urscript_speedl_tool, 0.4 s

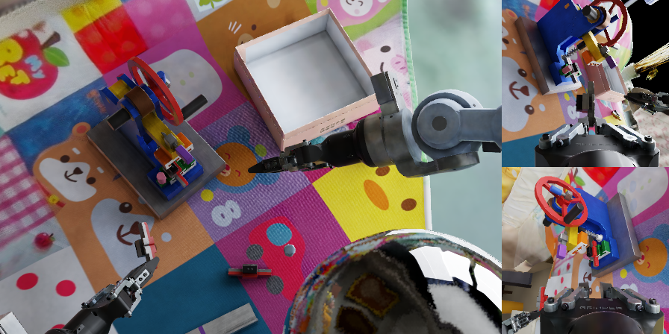R 10 965 402, -85 52 0, 49 80 35, 17. L -144 973 258, 50 44 75, 64 -77 3, 10. Camera 1113, 0 92 39, 100 0 0

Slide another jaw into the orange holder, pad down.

speedl(in_tool([0.000, 0.000, 0.000, 0.00, 0.00, 0.00]), a=5) # right
rq_move(215) # right
speedl(in_tool([0.008, 0.073, 0.097, -0.27, 0.30, -0.56]), a=5) # left
rq_move(255) # left
